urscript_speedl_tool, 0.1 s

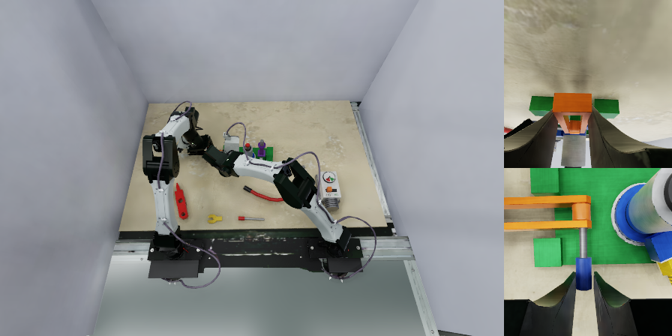R -96 926 521, 3 71 70, 100 2 -7, 16. L -189 932 591, 26 96 -4, 5 2 100, 30. Camera 966, -1 88 48, 100 1 0

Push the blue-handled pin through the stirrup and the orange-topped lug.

speedl(in_tool([0.003, -0.007, 0.005, 0.00, 0.00, 0.00]), a=5) # right
rq_move(255) # right
speedl(in_tool([-0.014, -0.009, -0.003, 0.02, -0.09, -0.03]), a=5) # left
rq_move(207) # left
